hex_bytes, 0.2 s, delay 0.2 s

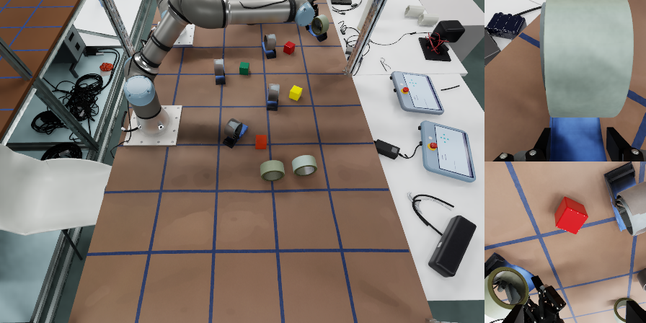R 289 748 1307, 5 82 57, -98 -7 20, 88. L 419 932 1499, 32 81 -50, -83 -1 -55, 54. Camera 989, -1 86 50, 100 1 0

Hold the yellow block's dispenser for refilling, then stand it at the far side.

8C080385B813892824000800800800800800800D8B
